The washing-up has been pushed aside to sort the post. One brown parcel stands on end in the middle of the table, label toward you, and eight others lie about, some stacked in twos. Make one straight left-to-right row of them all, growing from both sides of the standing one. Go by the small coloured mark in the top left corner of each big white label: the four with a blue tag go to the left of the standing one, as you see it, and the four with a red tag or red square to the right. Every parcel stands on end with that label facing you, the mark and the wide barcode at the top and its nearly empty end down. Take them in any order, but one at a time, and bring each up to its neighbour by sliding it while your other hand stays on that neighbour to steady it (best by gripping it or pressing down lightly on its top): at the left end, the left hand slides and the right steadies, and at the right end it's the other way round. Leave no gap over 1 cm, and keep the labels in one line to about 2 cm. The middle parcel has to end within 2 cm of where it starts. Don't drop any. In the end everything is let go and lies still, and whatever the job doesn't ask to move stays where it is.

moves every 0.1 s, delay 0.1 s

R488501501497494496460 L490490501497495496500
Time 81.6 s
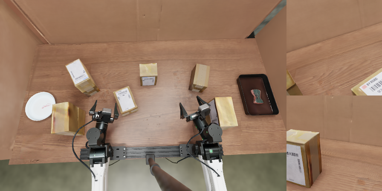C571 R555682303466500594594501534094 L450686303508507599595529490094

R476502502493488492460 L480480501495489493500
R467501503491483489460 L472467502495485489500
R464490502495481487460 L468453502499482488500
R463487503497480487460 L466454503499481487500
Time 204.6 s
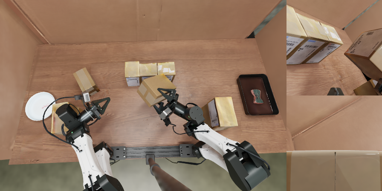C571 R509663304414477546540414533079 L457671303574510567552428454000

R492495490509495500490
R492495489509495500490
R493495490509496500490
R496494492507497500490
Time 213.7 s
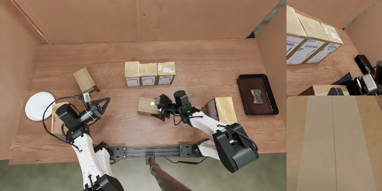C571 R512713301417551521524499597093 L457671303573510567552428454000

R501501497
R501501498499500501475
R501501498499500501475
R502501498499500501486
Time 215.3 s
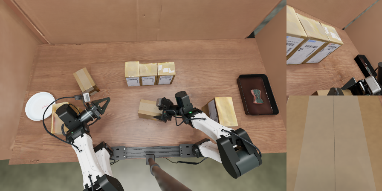C571 R513711297417554517523506597079 L457671303573510567552428454000

R495480513507500503490
R496484510506500502490
R498490506504500501490
R499496502
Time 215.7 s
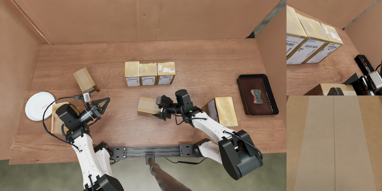C571 R512707300416551520523501597079 L457671303573510567552428454000

hold
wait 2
R502487503500502495490
R504473506499503490490
R507464509502503485490
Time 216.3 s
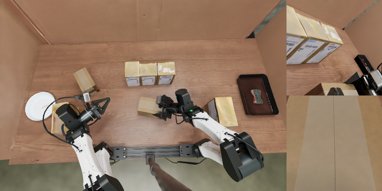C571 R514704300420556518526505597079 L457671303573510567552428454000

R510464510505502481490
R515475506504502476490
R518481503504501474490
R521486504503501474490
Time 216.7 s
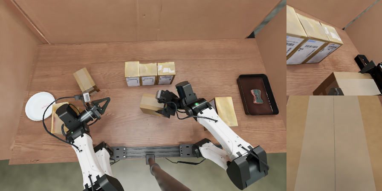C571 R519692301435574519529502596079 L457671303573510567552428454000

R522488505503500473490
R523494506501500473490
R523500507499500472490
R525504507498500471490
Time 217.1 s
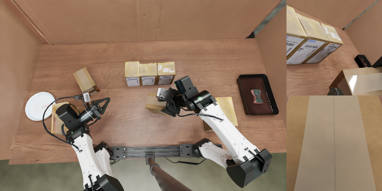C571 R526687300457588517530496595079 L457671303573510567552428454000

R525505506498499471490
R526506505497498471490
R527507504497498471490
R527509504496498471490
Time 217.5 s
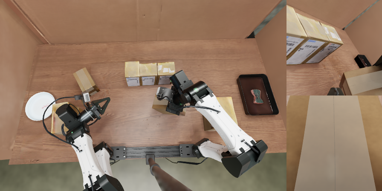C571 R534686301483598511529494595079 L457671303573510567552428454000

R527511504495498471490
R525514506494498471490
R524516507493498471490
R524518508493498471490
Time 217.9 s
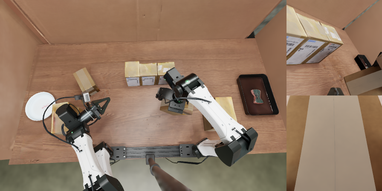C571 R540689301509600503526495596079 L457671303573510567552428454000

R523519508492498471490
R522523508492498471490
R521526509493497472490
R516520506495497479490
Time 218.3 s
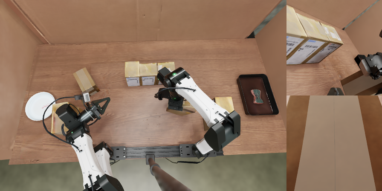C571 R546695304534594492525499597079 L457671303573510567552428454000

R512518504497497484490
R509516502498497488490
R508519501498497489490
R507517499497497490490
